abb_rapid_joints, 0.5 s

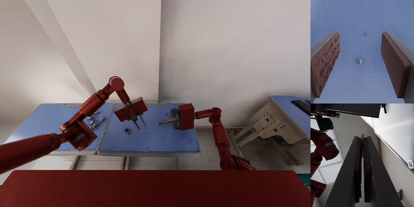R joints 129 -97 -70 -52 60 108 6, 437 -49 112, -13 98 -18, -18 -20 -96, 1. L joints -133 -100 133 -75 -51 105 107, 443 83 63, -27 -36 -89, -30 91 -28, 37. Torso joints 589. Base. Head 0 48. Camera 111 -2 637, 67 0 -74, 0 -100 0
T_ROB_R: MoveAbsJ [128.6,-97.3,-69.7,-51.5,60.3,107.6,5.6], vmax, fine, tool0;
T_ROB_R: g_MoveTo 1.5;
T_ROB_L: MoveAbsJ [-133.4,-99.8,132.8,-75.5,-51.3,105.5,107.3], vmax, fine, tool0;
T_ROB_L: g_MoveTo 36.8;
Set_torso [589.4];
Set_base [0.0,0.0,0.0];
Set_head [0.0,47.9];

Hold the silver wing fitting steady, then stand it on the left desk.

T_ROB_R: g_MoveTo 0.0;
T_ROB_L: MoveAbsJ [-133.2,-97.2,142.2,-81.2,-42.6,111.9,132.3], vmax, fine, tool0;
T_ROB_L: g_MoveTo 36.2;
Set_base [-0.1,0.2,0.0];
Set_head [0.0,47.8];
